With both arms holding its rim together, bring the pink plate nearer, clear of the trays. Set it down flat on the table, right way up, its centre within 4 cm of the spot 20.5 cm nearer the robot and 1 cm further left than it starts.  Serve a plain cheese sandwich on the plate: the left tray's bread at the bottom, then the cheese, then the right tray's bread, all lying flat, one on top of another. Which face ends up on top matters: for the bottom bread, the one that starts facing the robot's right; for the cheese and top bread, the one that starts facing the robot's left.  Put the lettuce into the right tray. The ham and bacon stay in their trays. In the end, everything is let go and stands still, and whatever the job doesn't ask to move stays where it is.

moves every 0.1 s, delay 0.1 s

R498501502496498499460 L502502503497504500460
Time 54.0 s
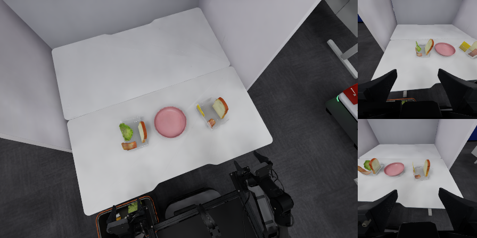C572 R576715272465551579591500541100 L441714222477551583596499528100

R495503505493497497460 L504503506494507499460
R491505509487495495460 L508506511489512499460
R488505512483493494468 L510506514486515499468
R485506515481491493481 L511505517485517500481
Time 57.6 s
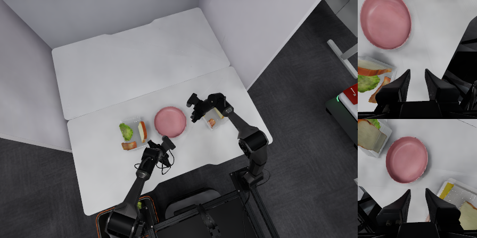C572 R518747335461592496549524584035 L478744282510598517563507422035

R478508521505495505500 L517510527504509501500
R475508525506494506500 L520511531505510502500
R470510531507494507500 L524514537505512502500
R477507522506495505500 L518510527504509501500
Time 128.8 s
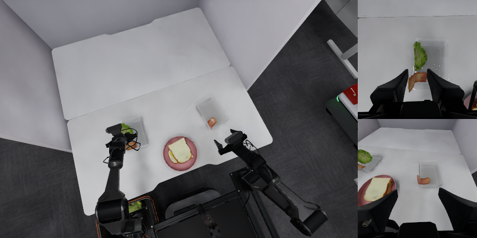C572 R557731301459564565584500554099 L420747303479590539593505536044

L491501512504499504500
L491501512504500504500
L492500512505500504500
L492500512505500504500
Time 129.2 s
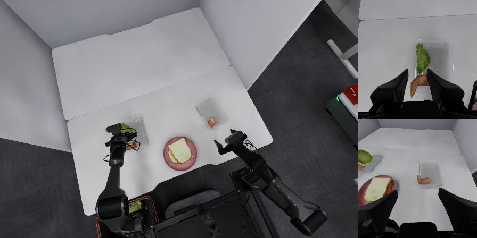C572 R557731301459564565584500554099 L418750305476589539593509536044

L494498511504499502500
L496497509504500501500
L498495507504500501500
L498495507504500501500
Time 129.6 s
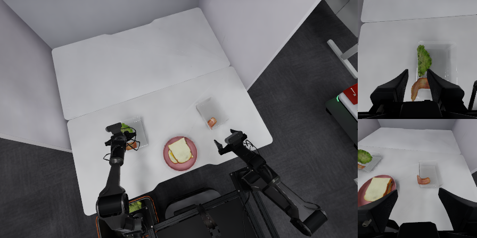C572 R557731301459564565584500554099 L417750306474588540592510537044

L499495507504500501500
L499495506503500500500
L499495506503500500500
L499495506503500500500
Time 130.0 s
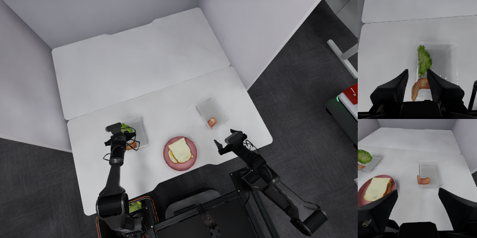C572 R557731301459564565584500554099 L416750306474588540592511537044

L499496506503500500500
L499496506503500500500
L499495506503500500500
L499496506503500500500
L499496506503500500500
L499496506503499500500
L499496506503499500500
L499496506503500500500
L500496506503500500500
L500496506503500500500
L499496506503499500500
L499496506503499500500
L500496506503500500500
L500496505503500500500
L500496505503500500500
L500496505503500500500
L500496506503500500500
L497505511503500500500
L495515517503500499500
L493521520503499499500
L493521521503499499500
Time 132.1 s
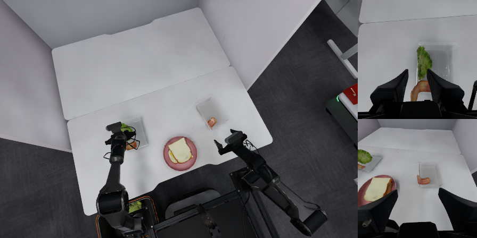C572 R557731301459564565584500554099 L416754308475588540593510536044

L495514517504499499500
L495507513504500500500
L497501509504500500500
L497497508503500501500
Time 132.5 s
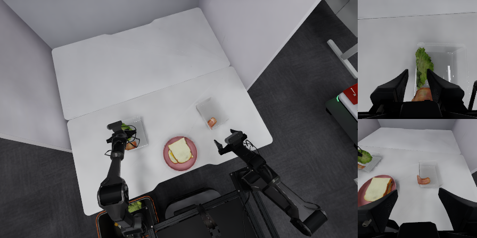C572 R557731301459564565584500554099 L414760311476588540592509537044

L498496507503500501460
L498496506503500500460
L499497505502500500471
L499497505502500500491
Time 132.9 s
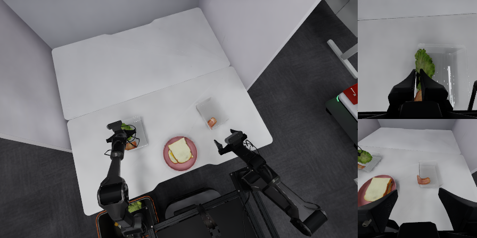C572 R557731301459564565584500554099 L414760312475588541592509537006

L499496505502500500495
L499496505503500500495
L499496505503500500495
L500482505
L502467505
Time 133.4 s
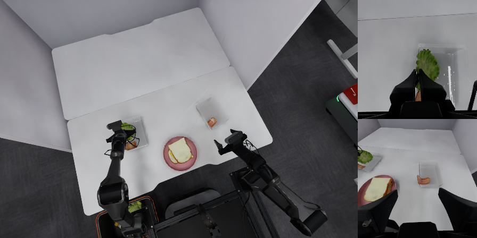C572 R557731301459564565584500554099 L414760312475588541593509537006

L505449505
L507436504503501500495
L521449507503506497495
L536467510503511495495
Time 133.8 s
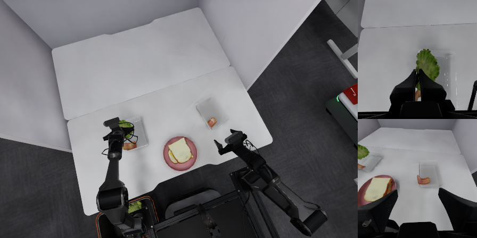C572 R557731301459564565584500554099 L415745313476587542593508536006

L543482511503514493495
L546488512504515493495
L546488513505515493495
L546487515506515494495
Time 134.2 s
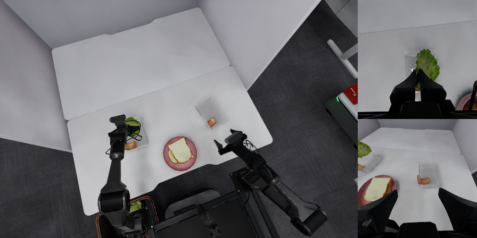C572 R557731301459564565584500554099 L429744316490589545598501521006

L547486516508515494495
L547487517508515494495
L547488518508514493495
L532490514507509495495
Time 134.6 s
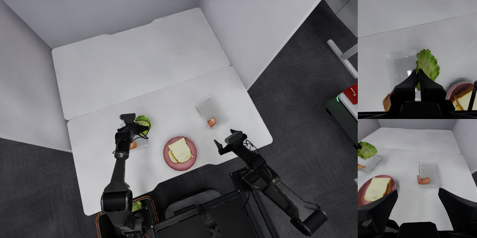C572 R557731301459564565584500554099 L444742319504587549600493503006

L532492514507509495495
L536493515507510495495
L544493517508513495495
L534493514507510496495
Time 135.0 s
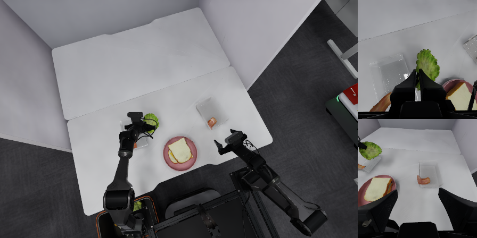C572 R557731301459564565584500554099 L453742322514585551599488493006

L534492514507509496495
L537492515508509495495
L543492517509511494495
L534492514508508495495
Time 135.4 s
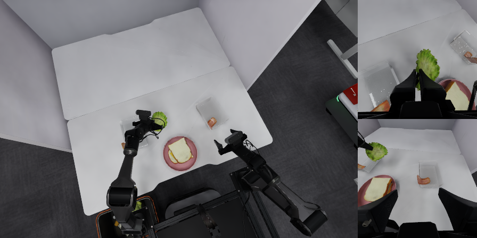C572 R557731301459564565584500554099 L466741325526581553596484478006

L534492514508508496495
L537491515508508495495
L543491516509510495495
L534492512508508496495
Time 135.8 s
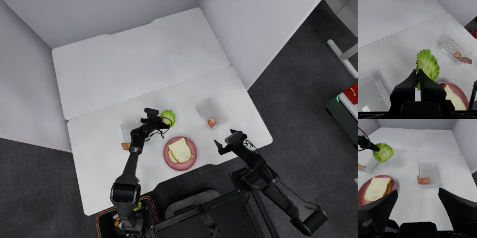C572 R557731301459564565584500554099 L476741328534577554593481469006

L534492512508507496495
L537491514509507495495
L543491516510508494495
L533492513508506496495
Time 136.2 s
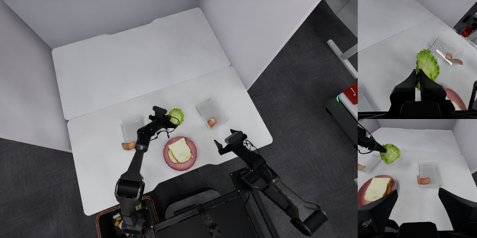C572 R557731301459564565584500554099 L488741331543571555588479458006

L533491512508506496495
L536491514509506495495
L542491515511507495495
L533492512509505496495
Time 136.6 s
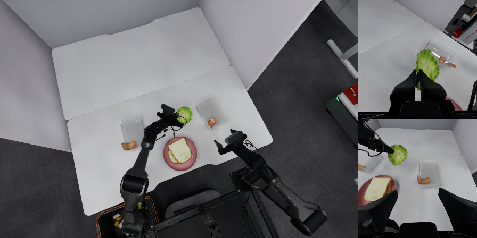C572 R557731301459564565584500554099 L499741335551565556583479448006

L534492511509505496495
L536490513510505495495
L542490514511506494495
L533491511509504495495
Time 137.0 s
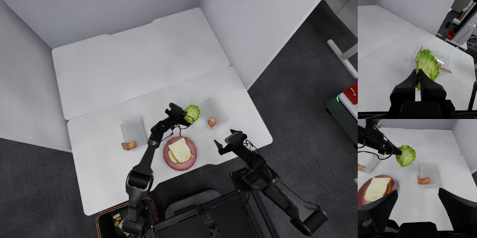C572 R557731301459564565584500554099 L511741338558558557578481440006

L533491510509504495495
L536491512510504495495
L542490514512505494495
L533491510509503495495
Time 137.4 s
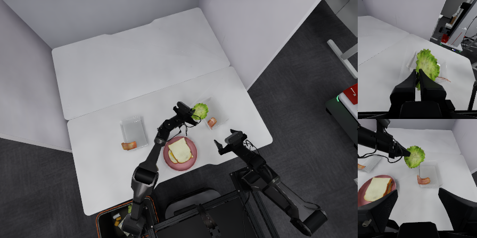C572 R557731301459564565584500554099 L524741342565548558572484432006

L530495509509502495495
L527497511508501496495
L527499512508501496495
L524499509507501496495
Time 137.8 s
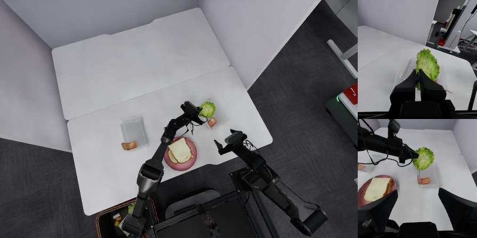C572 R557731301459564565584500554099 L533742345569541559569487429006

L517497506505501497495
L511498505503500497495
L507499505502499498495
L505501505
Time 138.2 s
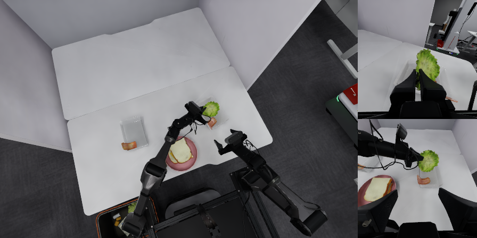C572 R557731301459564565584500554099 L537744346571538560567489427006

L505501504
L505500504
L506499504
L506499504
